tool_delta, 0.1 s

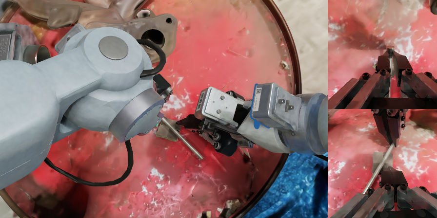R -76 679 185, -76 62 20, 25 0 97, 0. L -117 665 205, 0 98 18, 73 -13 67, 7. Camera 701, -14 94 29, 99 15 0

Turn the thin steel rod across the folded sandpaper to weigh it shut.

R500500500 L500499502500500500493
